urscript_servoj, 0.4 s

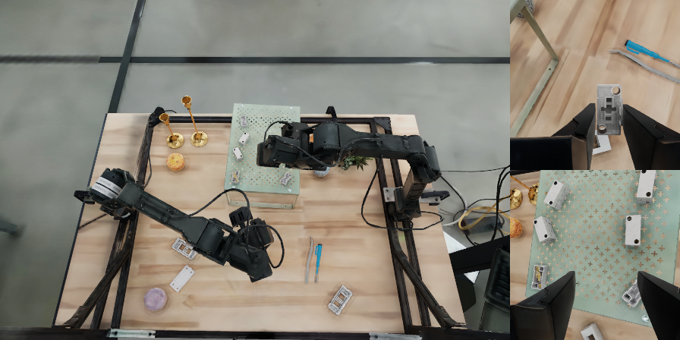R joints -1 107 112 -76 23 85, 77 -55 256, 40 30 -87, 6 -95 -31, 47. L joints -25 114 95 -44 -30 -36, -128 -10 162, 28 -58 -76, -93 -35 -8, 20. Camera -310 10 1022, 42 1 -91, 1 -100 -1
servoj([-0.0215, 1.8646, 1.9550, -1.3292, 0.3992, 1.4753]) # right
rq_move(106) # right
servoj([-0.4448, 1.9984, 1.6659, -0.7639, -0.5226, -0.6333]) # left
rq_move(192) # left

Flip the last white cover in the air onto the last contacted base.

servoj([0.0156, 1.6524, 1.6368, -1.0048, 0.3438, 1.5003]) # right
rq_move(102) # right
servoj([-0.4620, 1.8866, 1.4888, -0.5580, -0.6739, -0.5906]) # left
rq_move(255) # left
